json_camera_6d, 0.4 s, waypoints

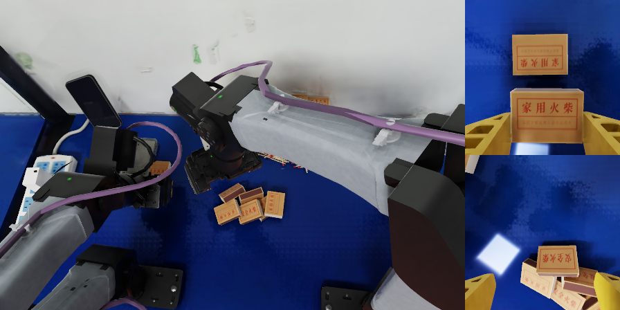R -21 38 578, -11 40 91, 89 -37 27, 74. L -175 68 630, 10 6 99, 99 6 -10, 49. Camera 619, -7 -46 -89
{"right": {"position": [-0.021, 0.038, 0.578], "rotation": [-0.445, -0.839, 0.312, 0.889, -0.370, 0.271], "gripper": 0.074}, "left": {"position": [-0.175, 0.068, 0.630], "rotation": [0.064, -0.997, 0.050, 0.993, 0.059, -0.101], "gripper": 0.049}}

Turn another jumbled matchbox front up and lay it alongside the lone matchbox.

{"right": {"position": [-0.008, 0.054, 0.591], "rotation": [-0.514, -0.754, 0.409, 0.857, -0.470, 0.211], "gripper": 0.075}, "left": {"position": [-0.178, 0.074, 0.638], "rotation": [0.054, -0.995, 0.079, 0.994, 0.047, -0.097], "gripper": 0.038}}
